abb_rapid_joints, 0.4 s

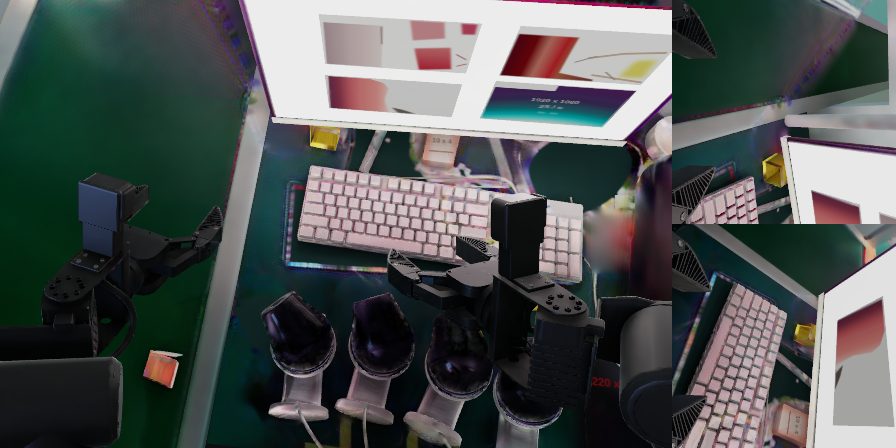R joints -12 -28 24 -124 -79 59 -43, 441 -29 142, 58 44 -69, 38 -89 -25, 90. L joints 11 9 11 -135 -5 64 -27, 468 291 147, 81 -14 -56, -18 -98 -1, 94. Camera 182 57 839, 37 5 -93, 12 -99 0
T_ROB_R: MoveAbsJ [-12.0,-28.2,24.2,-123.7,-78.7,58.9,-43.1], vmax, fine, tool0;
T_ROB_R: g_MoveTo 90.0;
T_ROB_L: MoveAbsJ [10.5,9.0,11.0,-135.4,-5.3,64.2,-26.6], vmax, fine, tool0;
T_ROB_L: g_MoveTo 93.7;

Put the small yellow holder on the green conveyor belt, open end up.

T_ROB_R: MoveAbsJ [-10.9,-29.6,15.7,-112.5,-79.4,55.8,-40.6], vmax, fine, tool0;
T_ROB_R: g_MoveTo 102.2;
T_ROB_L: MoveAbsJ [2.6,0.6,-4.6,-121.3,-0.4,56.8,0.2], vmax, fine, tool0;
T_ROB_L: g_MoveTo 81.8;
